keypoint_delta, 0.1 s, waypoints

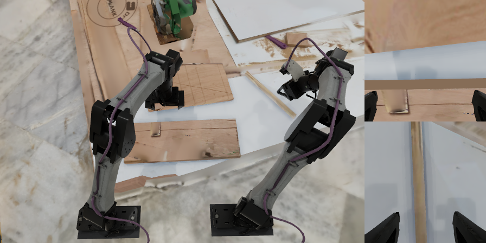R 400 741 462, -27 88 38, 80 -1 60, 52. L -71 751 385, 1 100 -7, 100 0 4, 90. Camera 829, -1 92 40, 100 1 0

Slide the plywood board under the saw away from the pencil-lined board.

R494519506495496500486499497 L506521497496501493496497491
